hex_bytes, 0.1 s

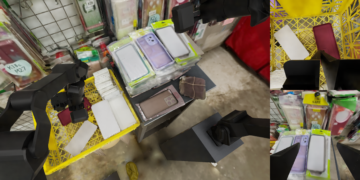R 157 266 392, -36 63 68, 88 -1 47, 86. L -270 587 201, -35 92 -18, -41 3 91, 0. Camera 752, 0 89 45, 100 0 0

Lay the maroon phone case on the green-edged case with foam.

8008008008008008000158257E08B485484174EFFF
